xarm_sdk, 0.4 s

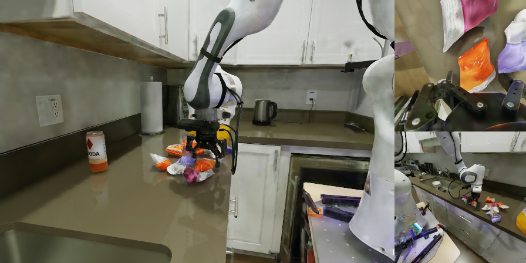R 476 -168 17, 0 1 -100, 100 -10 0, 88. Camera 237 527 307, 36 -91 -22, -93 -37 2
arm.set_servo_cartesian([475.6, -168.3, 16.7, -179.9, -0.4, 84.3])
arm.set_gripper_position(848)

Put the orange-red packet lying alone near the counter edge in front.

arm.set_servo_cartesian([477.7, -170.4, 13.7, -179.8, -0.2, 84.3])
arm.set_gripper_position(435)
